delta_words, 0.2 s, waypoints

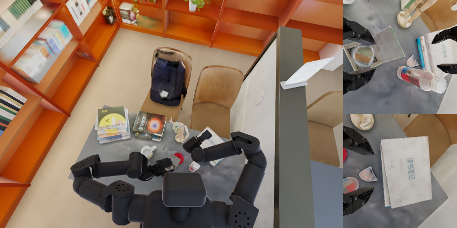R 214 1164 240, 33 94 6, 55 -14 -82, 78. L 7 1185 142, 52 82 25, 42 1 -91, 60. Camera 1292, 1 91 41, 100 -1 0

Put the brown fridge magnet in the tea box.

R right 6 down 44 near 7 tipnear 2 cw 10 tipleft 7 open 1 L left 1 down 17 near 2 tipaway 0 close 10
